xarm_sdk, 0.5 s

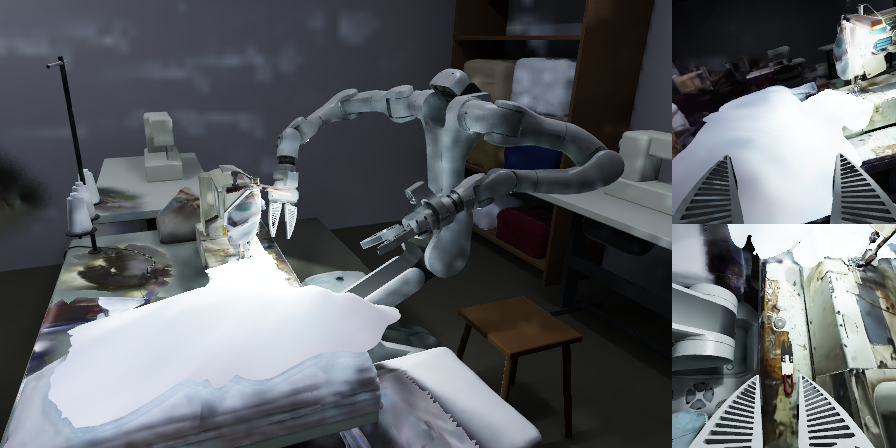R 497 -194 90, 23 46 -86, 97 -3 25, 43. L 362 266 202, 93 3 -36, -7 -96 -26, 119. Camera 858 1365 705, -32 -88 -34, -94 34 0
right.set_servo_cartesian([496.6, -193.8, 89.6, 163.9, -26.9, 95.8])
right.set_gripper_position(304)
left.set_servo_cartesian([361.6, 266.4, 202.5, -143.7, -63.5, -37.8])
left.set_gripper_position(841)

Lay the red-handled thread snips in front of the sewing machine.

right.set_servo_cartesian([497.7, -193.7, 92.5, 163.9, -27.1, 95.6])
right.set_gripper_position(318)
